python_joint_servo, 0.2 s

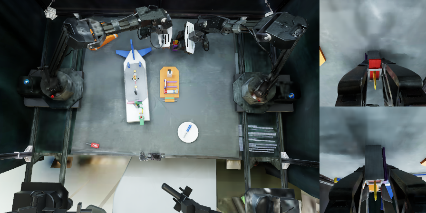R joints -44 17 29 56 26 91, 243 -85 35, 2 56 -83, -100 2 -1, 30. L joints 26 43 -29 -2 67 -155, 245 -52 60, 3 -15 -99, 100 3 3, 20. Camera -248 -16 963, 18 0 -98, 3 -100 0
right.servo_j([-0.759, 0.303, 0.515, 0.983, 0.450, 1.582])
right.gripper.move(0.030)
left.servo_j([0.458, 0.744, -0.504, -0.032, 1.174, -2.711])
left.gripper.move(0.020)

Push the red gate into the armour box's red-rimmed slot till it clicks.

right.servo_j([-0.735, 0.317, 0.509, 0.992, 0.453, 1.576])
right.gripper.move(0.000)
left.servo_j([0.455, 0.747, -0.510, -0.034, 1.170, -2.714])
left.gripper.move(0.000)
